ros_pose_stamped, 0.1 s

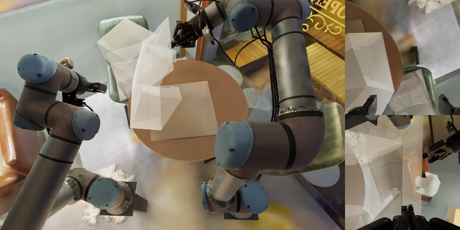R 527 39 522, -10 81 -57, -6 57 82, 3. L 371 362 417, 46 -1 -89, 2 100 0, 88. Camera -84 6 1015, 50 3 -87, 3 -100 -2
right_pose: {position: {x: 0.5270, y: 0.0390, z: 0.5224}, orientation: {x: 0.049, y: -0.885, z: -0.461, w: 0.029}}
right_gripper: {position: 0.0030}
left_pose: {position: {x: 0.3706, y: 0.3620, z: 0.4175}, orientation: {x: 0.009, y: 0.972, z: -0.003, w: 0.235}}
left_gripper: {position: 0.0876}

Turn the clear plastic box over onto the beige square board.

right_pose: {position: {x: 0.5275, y: 0.0370, z: 0.5112}, orientation: {x: 0.050, y: -0.879, z: -0.473, w: 0.028}}
right_gripper: {position: 0.0000}
